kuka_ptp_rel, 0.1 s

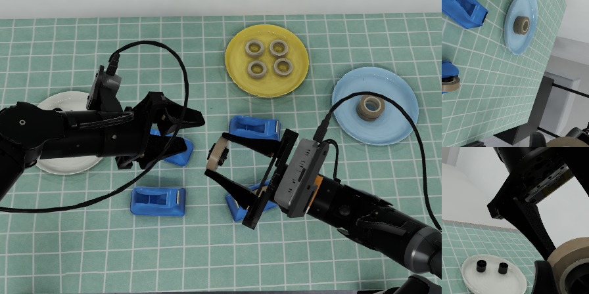R joints 39 69 -24 -34 -45 1, 207 -26 267, 46 89 2, 83 -44 34, 50. L joints -21 72 -54 -70 50 -8, 243 28 278, 22 -84 -49, 28 -43 86, 55. Camera -1 0 858, 35 -3 -93, -3 -100 3

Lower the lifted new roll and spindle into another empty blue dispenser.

R: PTP_REL {A1 1.10, A2 2.06, A3 -0.42, A4 2.77, A5 -0.82, A6 -2.49}
R: GRIP(43.6)
L: PTP_REL {A1 0.16, A2 -0.29, A3 -1.08, A4 2.94, A5 0.34, A6 0.89}
L: GRIP(56.3)
